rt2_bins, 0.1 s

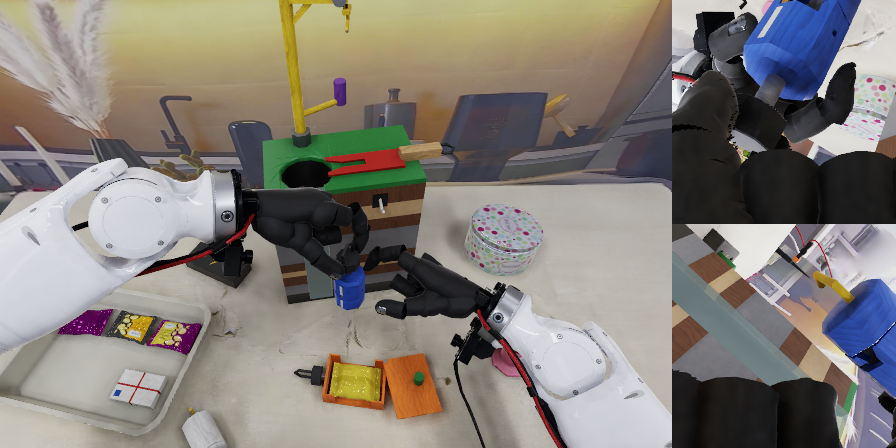R 405 -55 182, -17 98 -13, -98 -17 0, 53, tips -46 -112 209, -29 -170 210, -30 -119 117, -5 -123 123, 0 -119 94. L 397 -16 265, -47 -66 -58, 82 -58 -1, 24, tips -4 122 219, 1 151 207, -11 112 130, -3 124 111, 16 121 105. Camera 71 -10 673, 69 2 -72, -2 -100 -4

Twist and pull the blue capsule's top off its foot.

0 127 136 127 128 127 129 103 128 128 128 128 128 128 128 128 128 128 128 128 128 128 128 128 128 128 128 128 128 255 128 128 128 128 128 128 128 128 128 128 128 128 128 128 128
